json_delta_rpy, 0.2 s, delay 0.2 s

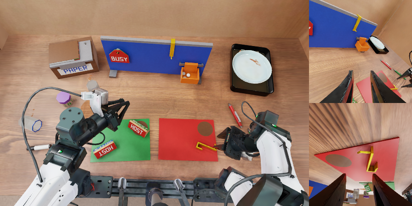R 159 -248 65, 23 44 -87, -93 36 -6, 40. L 246 104 209, 73 -66 -20, -52 -72 47, 26. Camera -47 1 799, 45 0 -89, 1 -100 1

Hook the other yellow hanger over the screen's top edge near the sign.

{"right": {"position": {"x": -0.3, "y": 0.8, "z": -1.8}, "rotation": {"roll": 0.1, "pitch": 0.1, "yaw": -0.3}}}
